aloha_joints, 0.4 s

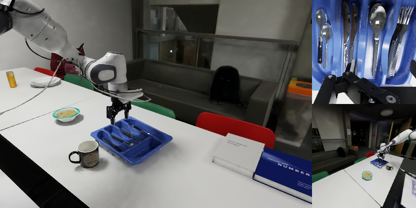R joints -21 29 3 -105 -3 135 -104, 612 -209 129, -1 -2 -100, -100 3 1, 88. Camera -8 -841 624, 76 51 -41, 57 -82 2
[-0.372, 0.503, 0.055, -1.833, -0.047, 2.348, -1.824, 1.00]

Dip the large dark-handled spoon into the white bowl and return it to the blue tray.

[-0.373, 0.516, 0.057, -1.817, -0.043, 2.346, -1.825, 1.00]
